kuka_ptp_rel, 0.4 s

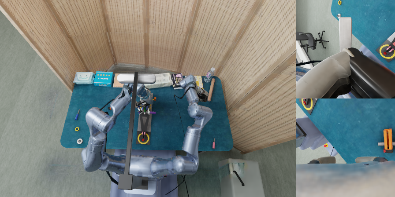R joints 92 -63 177 44 -67 72 -136, 435 -363 263, -46 25 -86, 60 -63 -50, 36, tips -10 100 122, -23 126 146, -29 85 92, -45 83 82, -60 78 70. L joints -147 -57 30 -58 0 -68 42, 333 35 399, -37 60 -71, 38 -60 -71, 19, tips -3 95 111, 16 112 142, 19 65 66, 34 65 59, 50 71 53. Camera -83 -48 1322, 46 2 -89, 5 -100 0

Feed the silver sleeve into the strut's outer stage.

R: PTP_REL {A1 -2.61, A2 5.96, A3 0.07, A4 8.31, A5 4.10, A6 -8.14, A7 -3.95}
R: GRIP(42.4)
L: GRIP(0.0)
